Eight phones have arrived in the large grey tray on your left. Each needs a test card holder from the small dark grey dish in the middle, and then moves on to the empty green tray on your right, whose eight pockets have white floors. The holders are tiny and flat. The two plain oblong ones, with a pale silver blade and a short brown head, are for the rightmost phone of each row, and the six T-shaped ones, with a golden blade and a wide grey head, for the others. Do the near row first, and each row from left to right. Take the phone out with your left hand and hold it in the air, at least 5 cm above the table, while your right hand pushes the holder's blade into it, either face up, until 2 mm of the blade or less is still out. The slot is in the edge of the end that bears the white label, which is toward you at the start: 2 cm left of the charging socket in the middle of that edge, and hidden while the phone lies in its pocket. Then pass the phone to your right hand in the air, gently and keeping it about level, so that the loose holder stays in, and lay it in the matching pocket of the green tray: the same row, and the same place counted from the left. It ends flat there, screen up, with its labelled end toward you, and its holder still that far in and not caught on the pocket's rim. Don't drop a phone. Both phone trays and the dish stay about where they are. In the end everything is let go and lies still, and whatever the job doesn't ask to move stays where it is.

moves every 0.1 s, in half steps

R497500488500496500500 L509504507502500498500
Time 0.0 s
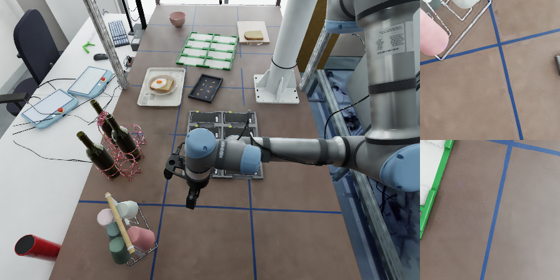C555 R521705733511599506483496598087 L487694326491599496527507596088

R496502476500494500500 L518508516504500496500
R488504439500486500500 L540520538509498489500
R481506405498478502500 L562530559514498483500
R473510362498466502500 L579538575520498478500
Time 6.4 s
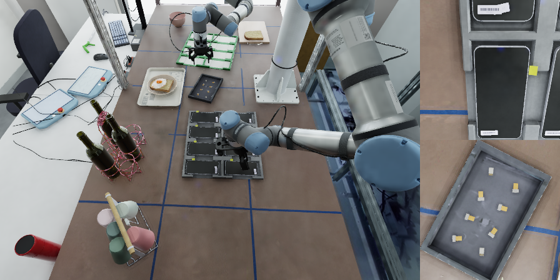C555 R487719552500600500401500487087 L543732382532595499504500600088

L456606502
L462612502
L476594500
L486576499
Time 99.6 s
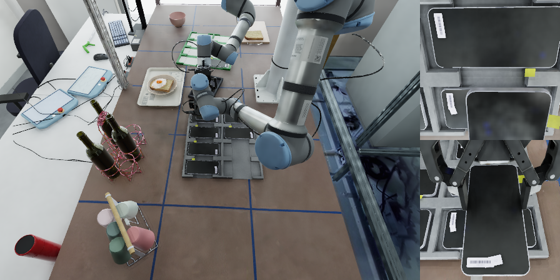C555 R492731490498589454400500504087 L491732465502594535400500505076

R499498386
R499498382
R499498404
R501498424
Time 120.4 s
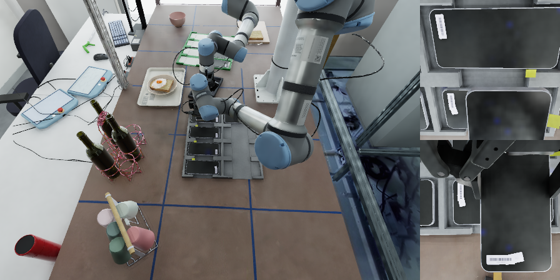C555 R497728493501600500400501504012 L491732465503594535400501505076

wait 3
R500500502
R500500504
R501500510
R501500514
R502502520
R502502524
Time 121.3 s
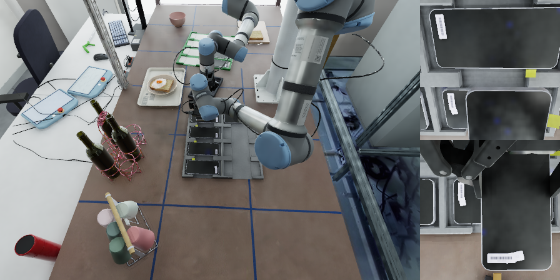C555 R498728493501600500400501504012 L491732465503594535400501505076

R500502520
R499502516
R497502512
R497500508
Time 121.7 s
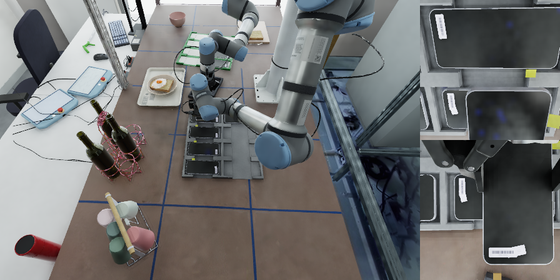C555 R498728495501600500400501503012 L491732465503594535400501505076

R497500508
R497500506
R498500504
hold
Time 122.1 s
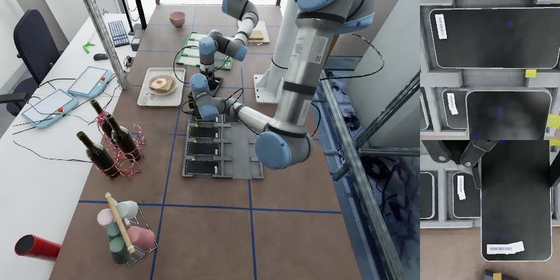C555 R497728495501600500400501504012 L491732465503594535400501505076

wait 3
R500502496
R499502492
R499502490
R499502486
R499500484
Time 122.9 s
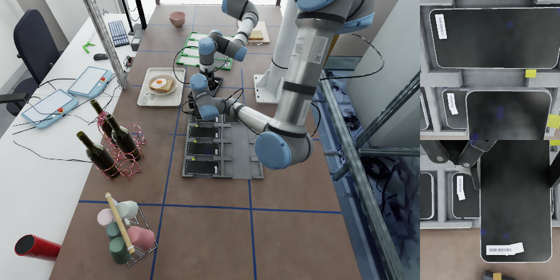C555 R497729495501600500400501504012 L491732465503594535400501505076

R500500482
R500500482
R502500482
R502500482
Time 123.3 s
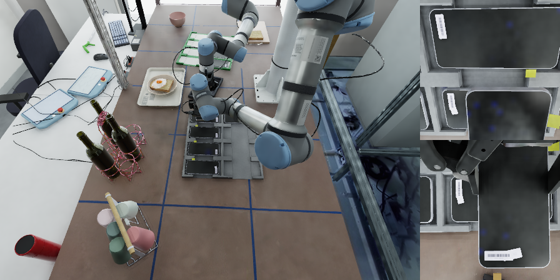C555 R497729494501600500400501504012 L491732465503594535400501505076

R502500482
R503500486
R503500488
R503500492
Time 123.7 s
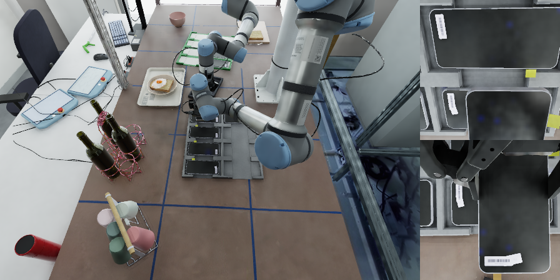C555 R497729492501600500400501504012 L491732465503594535400501505076

R503500494
R503500494
R503500494
R504500496
R502500496
hold
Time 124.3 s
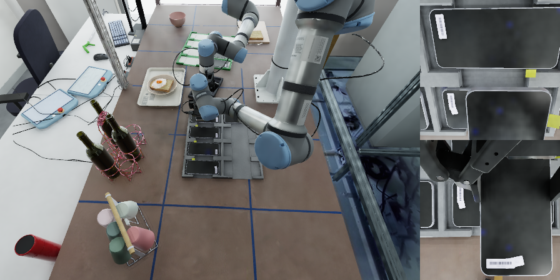C555 R497729492501600500400501504012 L491732465503594535400501505076

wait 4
R500500504
R501500506
R499500508
R499500512
R500500518
R500502522
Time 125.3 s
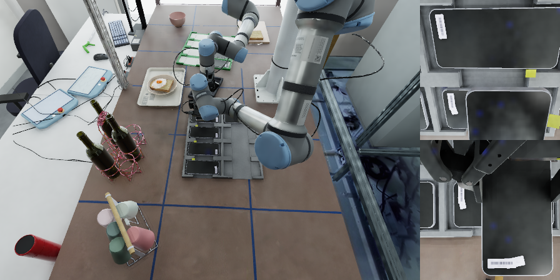C555 R498728492501600500400501504012 L491732465503594535400501505076

R500502520
R498502516
R497502512
R497502510
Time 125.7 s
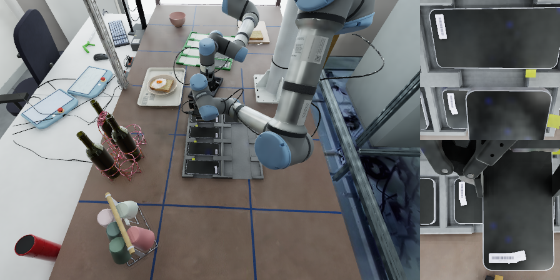C555 R498729493501600500400501503012 L491732465503594535400501505076

R497502508
R497502508
R497500506
R498500504
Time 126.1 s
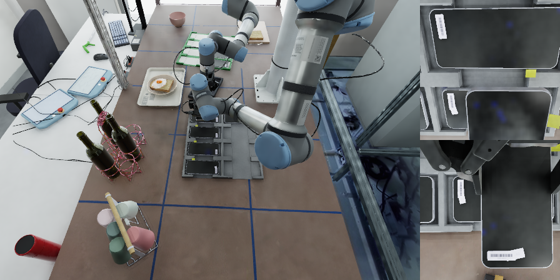C555 R497729494501600500400501504012 L491732465503594535400501505076

R498500502
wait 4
R501500512
R502500524
R503508556500496502500
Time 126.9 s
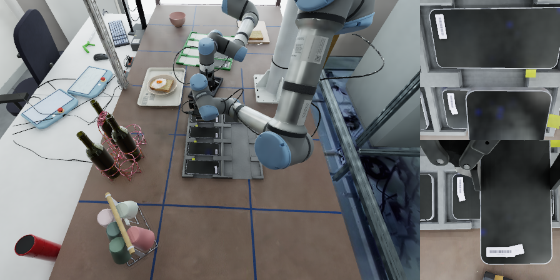C555 R497729495501600500400501504012 L491732465503594535400501505076

R502516584500490502500
R500526608500482502500
R500536625500476502500
R499540635500472502500
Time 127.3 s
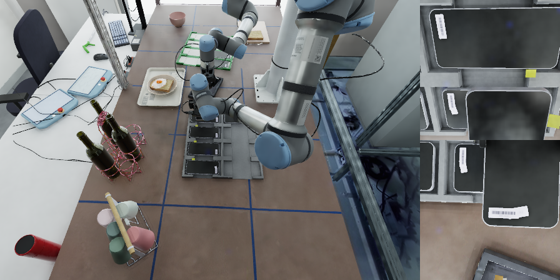C555 R497732507500600500400500497012 L491732465503594535400501505076

R499544639500470502500
R498552627500472502500
R498560613498476502500
R499568580498482502500
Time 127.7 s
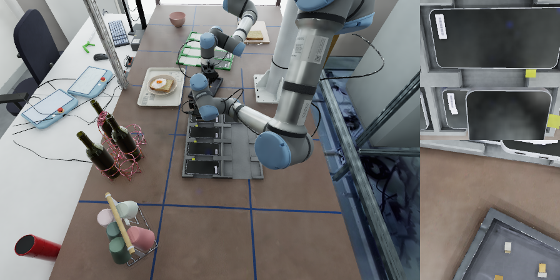C555 R497738523500600500401500486012 L491732465503594535400501505076

R499574552498488502500
R499562528500494500500
R499552514
R501540508
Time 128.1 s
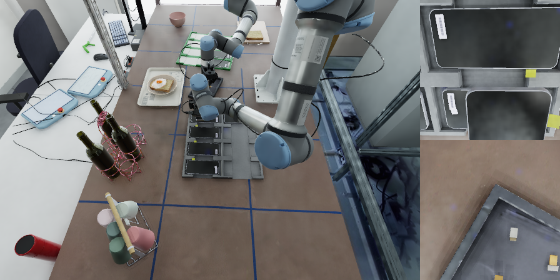C555 R497745527499600500402499483012 L491732465503594535400501505076

R504530502
R504520500
R504512500
R504506498
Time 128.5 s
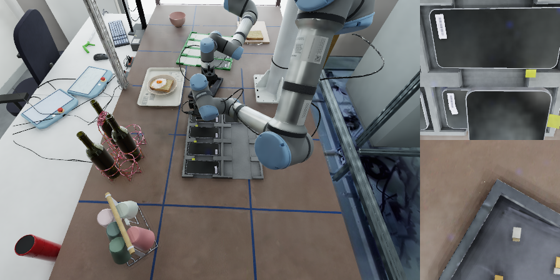C555 R497748528500600500402500482012 L491732465503594535400501505076

R502504498
R502502498500500502508
R502502498500500502508
R500500498500500502508
